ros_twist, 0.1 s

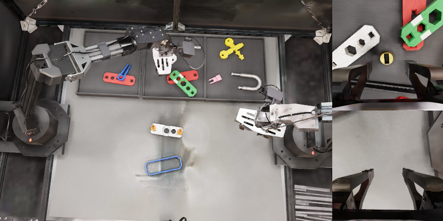R 11 -268 103, -1 1 -100, -32 -95 0, 49. L 256 46 45, 0 1 -100, -99 -15 0, 51. Camera -164 10 1061, 23 1 -97, 5 -100 0

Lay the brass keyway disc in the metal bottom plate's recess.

right_twist: {linear: {x: 0.000, y: 0.000, z: 0.000}, angular: {x: 0.03, y: 0.00, z: 0.03}}
right_gripper: {position: 0.049}
left_twist: {linear: {x: 0.002, y: -0.002, z: -0.042}, angular: {x: 0.00, y: 0.00, z: 0.00}}
left_gripper: {position: 0.052}
